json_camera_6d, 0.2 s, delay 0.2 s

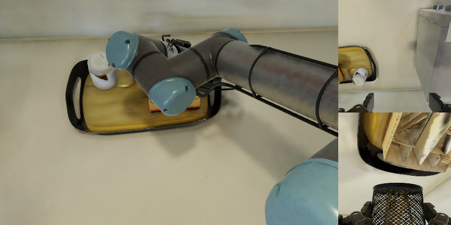R 105 -114 886, 64 2 77, -42 -83 37, 85. L -448 -88 575, 3 6 100, -100 0 3, 88. Camera 855, -2 -53 -85
{"right": {"position": [0.105, -0.114, 0.886], "rotation": [-0.643, 0.558, 0.524, -0.419, -0.830, 0.370], "gripper": 0.085}, "left": {"position": [-0.448, -0.088, 0.575], "rotation": [-0.004, 0.998, -0.059, -1.000, -0.003, 0.027], "gripper": 0.088}}

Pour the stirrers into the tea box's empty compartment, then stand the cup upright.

{"right": {"position": [-0.066, -0.128, 0.901], "rotation": [-0.860, 0.450, 0.242, -0.380, -0.880, 0.285], "gripper": 0.046}, "left": {"position": [-0.448, -0.088, 0.575], "rotation": [-0.004, 0.998, -0.059, -1.000, -0.003, 0.027], "gripper": 0.088}}
